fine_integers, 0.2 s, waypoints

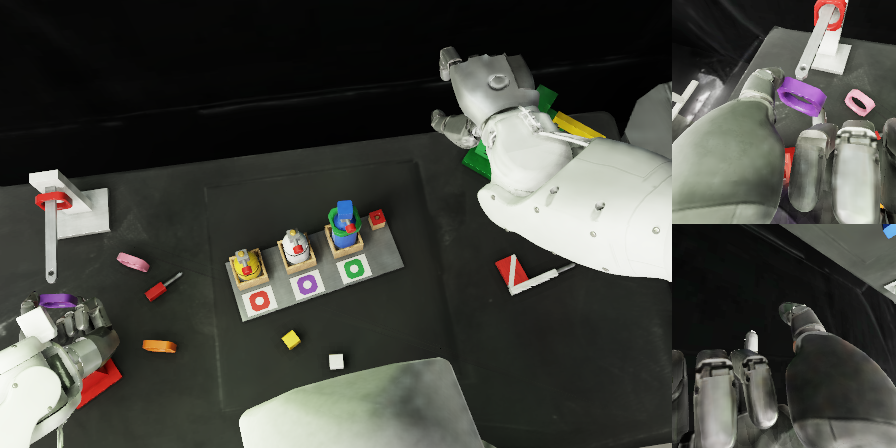R 564 -196 314, 44 6 -90, -84 36 -40, 39, tips -55 -70 201, -51 -118 200, -27 -76 100, -7 -79 93, 14 -82 84. L 431 387 150, 92 26 -29, -5 -66 -75, 51, tips -51 66 198, -50 129 198, -26 77 98, -6 78 94, 16 80 88. Camera 170 25 1028, 32 -6 -94, -18 -98 0
56444,-19604,31392,-15501,22312,-2967,3915,-5472,-7039,20053,-5134,-11805,19976,-2736,-7605,9981,-702,-7870,9258,1385,-8201,8450,43119,38706,14982,-19989,6496,-12881,5090,-5110,6571,19776,-5037,12852,19848,-2582,7722,9844,-554,7832,9399,1589,8045,8816

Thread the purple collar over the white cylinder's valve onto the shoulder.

56452,-19604,31404,-15504,22308,-2971,4202,-5472,-7052,20051,-5121,-11774,19970,-2737,-7606,9980,-703,-7872,9256,1391,-8193,8459,43026,35708,15084,-18719,8532,-13851,579,-5112,6563,19777,-5037,12856,19849,-2578,7716,9851,-554,7832,9399,1592,8041,8822
